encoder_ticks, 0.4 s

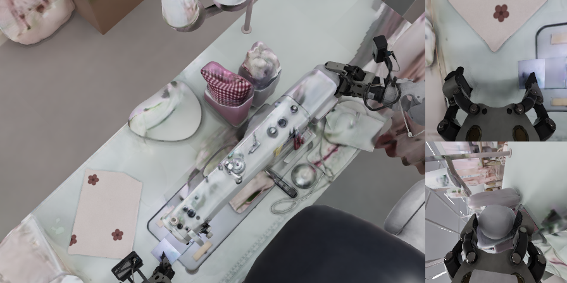R joints 87 -22 -152 -106 100 -57 17, 329 -480 161, 91 27 -32, -32 -6 -95, 79. L joints 107 -80 -73 -120 92 15 -56, 332 198 8, 60 3 -80, -6 -99 -9, 121. Camera 224 53 1231, 18 -18 -97, -72 -69 0
3032,1794,319,843,3181,1397,2238,79,3263,1143,1218,687,3100,2220,1413,121

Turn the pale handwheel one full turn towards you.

3035,1793,319,840,3183,1398,2232,100,3265,1146,1216,695,3100,2219,1406,121
